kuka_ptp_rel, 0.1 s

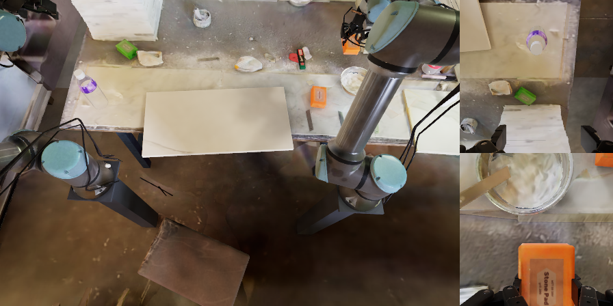R joints 77 -63 91 -118 -90 -13, 649 -520 99, 0 0 -100, 1 100 0, 57. L joints 72 -127 112 -103 -81 -16, 372 561 424, 48 0 -88, 0 100 0, 88. Camera -311 -25 1015, 41 1 -91, 4 -100 1

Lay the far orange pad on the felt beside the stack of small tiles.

R: PTP_REL {A1 0.00, A2 0.38, A3 0.37, A4 -0.75, A5 0.00, A6 0.00}
R: GRIP(17.5)
